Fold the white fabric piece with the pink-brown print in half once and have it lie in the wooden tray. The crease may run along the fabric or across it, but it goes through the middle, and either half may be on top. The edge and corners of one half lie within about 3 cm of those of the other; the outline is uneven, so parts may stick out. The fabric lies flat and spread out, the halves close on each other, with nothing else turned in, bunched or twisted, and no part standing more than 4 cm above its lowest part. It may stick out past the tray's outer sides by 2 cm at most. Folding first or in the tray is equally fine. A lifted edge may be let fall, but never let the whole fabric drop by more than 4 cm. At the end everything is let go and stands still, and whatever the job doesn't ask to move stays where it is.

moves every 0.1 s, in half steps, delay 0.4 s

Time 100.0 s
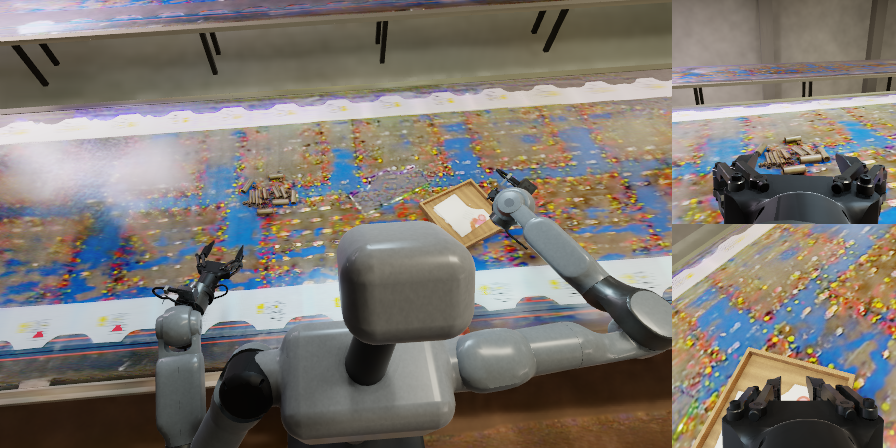C558 R629752434524574563576526441030e649690305 L418738389517525595598499483089e414747234

hold
hold
hold
hold
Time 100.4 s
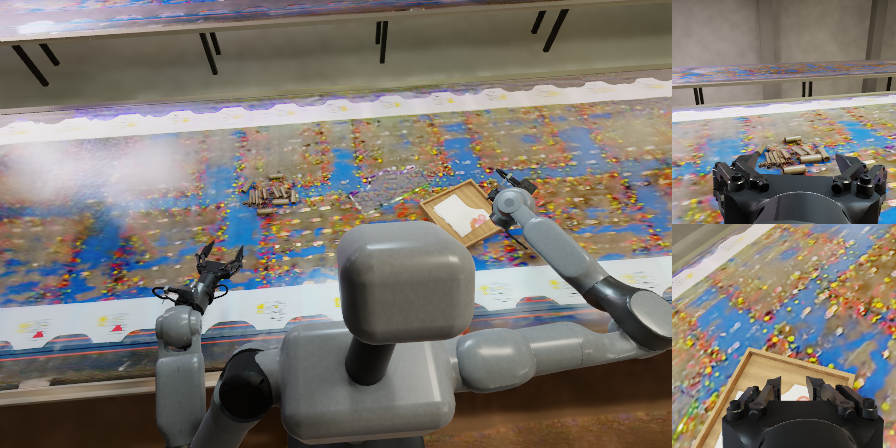C558 R629752434524574563576526441030e649690305 L418738389517525595598499483089e414747234

done
